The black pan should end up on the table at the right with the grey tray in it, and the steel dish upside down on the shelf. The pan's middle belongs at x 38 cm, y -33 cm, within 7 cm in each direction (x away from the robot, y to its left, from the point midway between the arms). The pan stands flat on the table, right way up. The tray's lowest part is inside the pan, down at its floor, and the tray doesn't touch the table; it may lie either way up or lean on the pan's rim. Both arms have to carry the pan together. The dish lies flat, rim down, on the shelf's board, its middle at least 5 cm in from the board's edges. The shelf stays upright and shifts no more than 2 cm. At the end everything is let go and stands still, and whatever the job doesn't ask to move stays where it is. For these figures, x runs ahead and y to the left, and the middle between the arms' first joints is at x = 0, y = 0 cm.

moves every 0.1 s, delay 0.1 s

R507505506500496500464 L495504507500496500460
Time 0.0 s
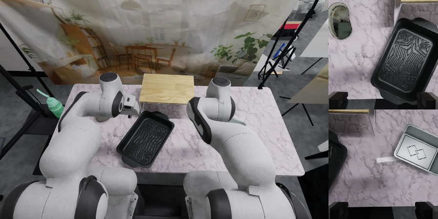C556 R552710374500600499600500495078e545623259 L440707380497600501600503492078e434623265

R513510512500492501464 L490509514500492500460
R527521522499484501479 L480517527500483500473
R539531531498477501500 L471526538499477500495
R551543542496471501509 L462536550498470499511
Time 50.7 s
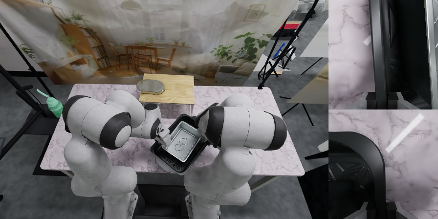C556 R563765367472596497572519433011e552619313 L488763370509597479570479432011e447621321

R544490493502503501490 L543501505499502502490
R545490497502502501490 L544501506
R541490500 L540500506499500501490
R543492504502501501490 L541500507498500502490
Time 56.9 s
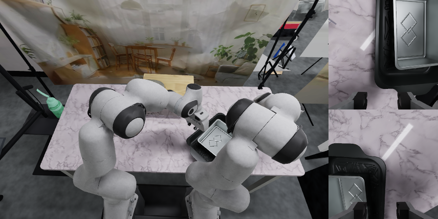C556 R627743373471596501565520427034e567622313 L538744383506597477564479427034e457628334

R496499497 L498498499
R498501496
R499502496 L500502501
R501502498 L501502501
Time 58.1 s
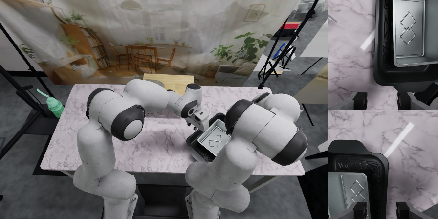C556 R625742372471596501566521427034e566621312 L537742383506597477566479427034e456627332

L503502501
L503501501
L503501501
L502500501
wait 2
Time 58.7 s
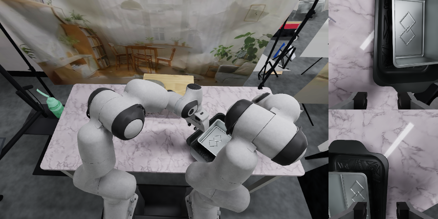C556 R625742372471596501566521427034e566621312 L538743383506597477565479427034e456627333

hold
hold
hold
hold
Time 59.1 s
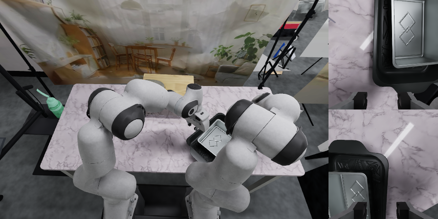C556 R625742372471596501566521427034e566621312 L538743383506597477565479427034e456627333

hold
hold
hold
hold
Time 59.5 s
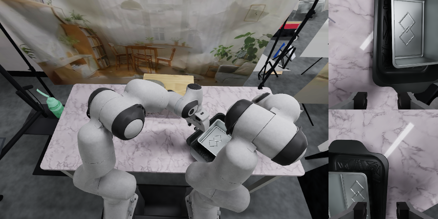C556 R625742372471596501566521428034e566621312 L538743383506597477565479427034e456627333

hold
hold
hold
hold
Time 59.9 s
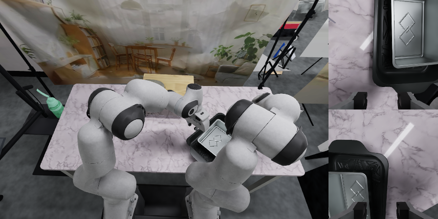C556 R625742372471596501566521428034e566621312 L538743383506597477565479427034e456627333

done
